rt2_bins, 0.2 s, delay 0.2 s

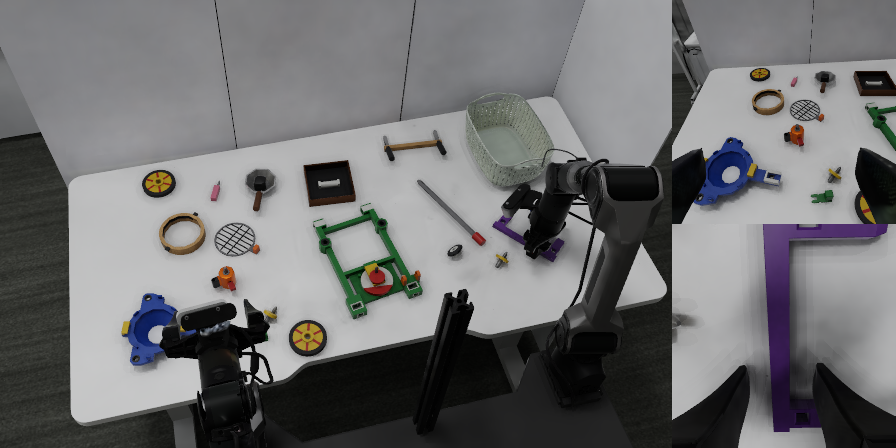R 276 -358 16, -1 1 -100, 63 -78 -1, 42. L 116 309 264, 89 4 -45, 2 -100 -6, 100. Camera -433 230 1231, 57 -12 -81, -21 -98 0

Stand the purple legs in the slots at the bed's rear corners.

0 128 128 128 127 129 127 165 128 128 128 128 128 128 0
